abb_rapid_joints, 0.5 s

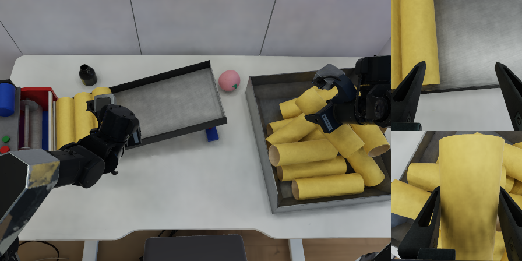R joints -3 107 -76 30 18 -35, 389 -303 203, 50 28 -82, 58 -81 8, 54. L joints -32 110 -50 -13 23 -31, 386 169 144, 75 1 -67, 10 -99 9, 77. Camera -7 3 863, 47 -2 -88, -2 -100 1
T_ROB_R: MoveAbsJ [-2.8,106.7,-75.5,30.5,17.9,-35.3], vmax, fine, tool0;
T_ROB_R: g_MoveTo 53.6;
T_ROB_L: MoveAbsJ [-31.7,110.1,-50.3,-13.2,23.3,-30.8], vmax, fine, tool0;
T_ROB_L: g_MoveTo 77.2;

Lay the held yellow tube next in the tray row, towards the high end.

T_ROB_R: MoveAbsJ [8.7,102.2,-74.8,21.5,11.9,-12.8], vmax, fine, tool0;
T_ROB_R: g_MoveTo 41.6;
T_ROB_L: MoveAbsJ [-41.9,108.6,-50.4,-21.0,25.3,-31.9], vmax, fine, tool0;
T_ROB_L: g_MoveTo 78.2;
